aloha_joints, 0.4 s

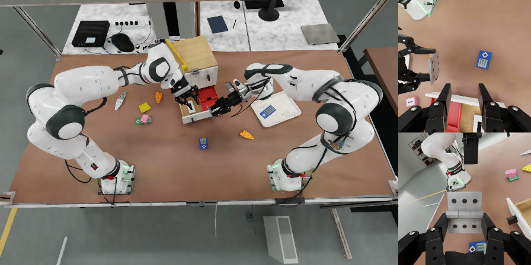R joints 28 -3 6 -142 85 112 -107, 275 -71 263, -37 86 -34, 86 18 -47, 54. L joints -45 -2 -2 -120 -39 118 134, 291 34 312, -35 -44 -83, -37 88 -31, 40. Camera -274 -8 1192, 41 1 -91, -1 -100 -2
[-0.793, -0.027, -0.032, -2.097, -0.680, 2.055, 2.336, 0.45, 0.481, -0.059, 0.108, -2.486, 1.486, 1.947, -1.860, 0.61]

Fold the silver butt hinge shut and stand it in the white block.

[-0.793, -0.025, -0.032, -2.093, -0.680, 2.055, 2.336, 0.45, 0.492, 0.015, 0.120, -2.426, 1.535, 1.939, -1.900, 0.16]
